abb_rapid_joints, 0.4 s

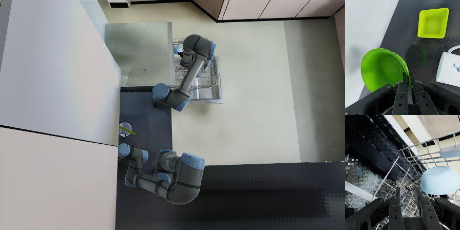R joints -210 -167 -102 3 159 -44, -163 -819 628, 80 -49 -35, -59 -50 -64, 28. L joints -104 -71 -148 -31 106 47, 324 163 961, 39 19 -90, -77 -47 -43, 6. Camera -76 141 2418, 0 -20 -98, -100 2 0
T_ROB_R: MoveAbsJ [-210.3,-166.8,-102.1,2.7,159.5,-43.7], vmax, fine, tool0;
T_ROB_R: g_MoveTo 27.8;
T_ROB_L: MoveAbsJ [-104.4,-71.4,-147.6,-30.9,106.2,46.8], vmax, fine, tool0;
T_ROB_L: g_MoveTo 5.6;

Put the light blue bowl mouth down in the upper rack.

T_ROB_R: g_MoveTo 27.6;
T_ROB_L: MoveAbsJ [-110.1,-71.6,-147.6,-29.6,105.9,48.3], vmax, fine, tool0;
T_ROB_L: g_MoveTo 0.4;
